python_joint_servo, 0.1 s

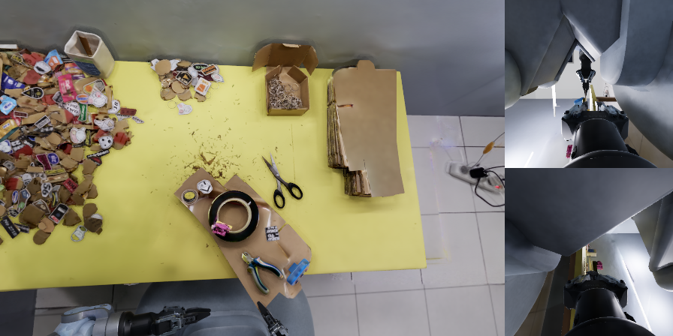R joints -105 68 4 71 -92 -4 71, 91 -85 33, 83 56 0, 0 0 100, 2. L joints 52 -44 63 -67 80 0 -69, 74 45 14, 12 -99 0, 0 0 -100, 21. Camera 306 3 703, 18 -12 -98, -3 -99 11
right.servo_j([-1.838, 1.182, 0.064, 1.234, -1.606, -0.078, 1.232])
right.gripper.move(0.002)
left.servo_j([0.904, -0.760, 1.107, -1.170, 1.394, -0.007, -1.209])
left.gripper.move(0.021)

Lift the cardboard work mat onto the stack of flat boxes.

right.servo_j([-1.839, 1.181, 0.066, 1.237, -1.606, -0.077, 1.236])
right.gripper.move(0.000)
left.gripper.move(0.022)
